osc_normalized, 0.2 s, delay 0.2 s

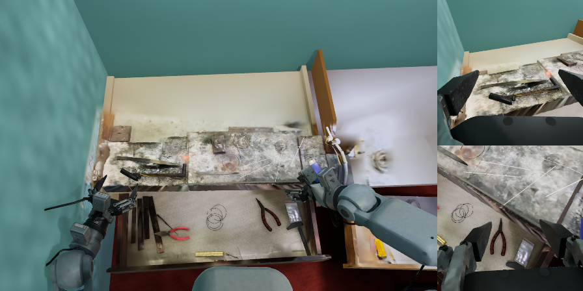R 455 -201 44, 46 41 -79, 63 -78 -4, 68. L 423 339 164, 94 -24 -26, -25 -97 -1, 101. Camera 29 27 1190, 45 2 -89, 1 -100 -1

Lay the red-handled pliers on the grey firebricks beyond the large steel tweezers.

[-0.057, 0.095, -0.015, 0.001, -0.015, 0.057, -0.35, 0.000, 0.000, 0.000, 0.000, 0.000, 0.000, -1.00]
